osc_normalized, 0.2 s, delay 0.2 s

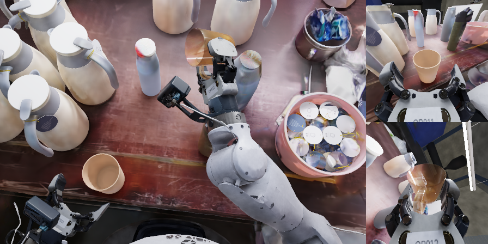R 508 -2 325, 95 31 8, 6 -43 90, 72. L 223 242 136, 91 -41 -3, -41 -91 0, 126. Camera 142 26 874, 34 1 -94, 12 -99 3

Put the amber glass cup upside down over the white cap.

[0.054, 0.153, -0.013, -0.104, -0.015, -0.041, 0.50, 0.000, 0.000, 0.000, 0.000, 0.000, 0.000, -1.00]
